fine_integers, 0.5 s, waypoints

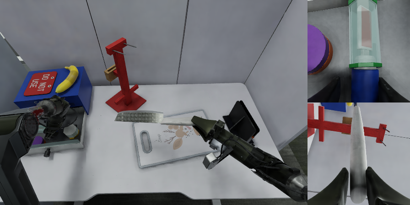R 279 -132 246, 68 74 -3, -9 13 99, 19. L 374 467 22, -1 51 -86, 100 -4 -3, 41. Camera -11 -10 699, 63 2 -78, 1 -100 -2
27928,-13184,24616,5528,18225,16605,1856,37363,46723,2168,-19627,-18689,-5015,4141

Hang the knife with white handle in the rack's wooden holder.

28517,-11380,24216,6465,19077,16668,0,37866,46226,5668,-19716,-18827,-5325,4204
